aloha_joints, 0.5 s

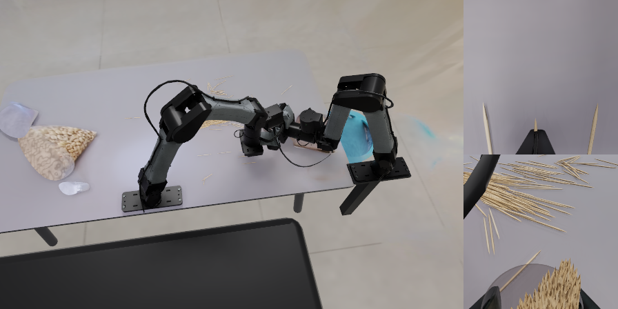R joints 60 120 27 79 8 2, 237 -40 37, 60 76 -26, 78 -62 0, 37. L joints -70 118 82 -55 0 19, 125 45 15, -1 1 -100, -100 -1 1, 1. Camera -468 199 1037, 50 -7 -86, -14 -99 0
[-1.226, 2.062, 1.436, -0.952, 0.005, 0.327, 0.01, 1.041, 2.101, 0.468, 1.370, 0.137, 0.030, 0.38]

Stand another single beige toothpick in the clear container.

[-1.083, 1.736, 1.139, -0.548, 0.174, 0.399, 0.00, 1.041, 2.101, 0.468, 1.370, 0.137, 0.030, 0.29]
